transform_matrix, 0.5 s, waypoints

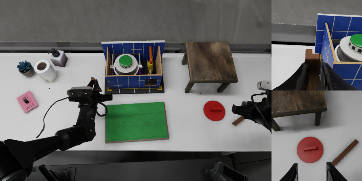R 203 -359 283, 60 -10 -80, -17 -99 0, 29. L 345 164 177, 96 -2 -29, -1 -100 5, 15. Camera 3 5 849, 42 -1 -91, -2 -100 0
right matrix: 0.785 -0.169 0.596 0.203 -0.134 -0.986 -0.103 -0.359 0.605 0.001 -0.796 0.283; gripper: 0.029
left matrix: 0.293 -0.010 0.956 0.345 0.043 -0.999 -0.024 0.164 0.955 0.048 -0.293 0.177; gripper: 0.015

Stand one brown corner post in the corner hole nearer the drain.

right matrix: 0.785 -0.167 0.596 0.203 -0.132 -0.986 -0.103 -0.359 0.605 0.002 -0.796 0.283; gripper: 0.030
left matrix: 0.268 0.012 0.963 0.358 0.079 -0.997 -0.009 0.149 0.960 0.078 -0.268 0.165; gripper: 0.000
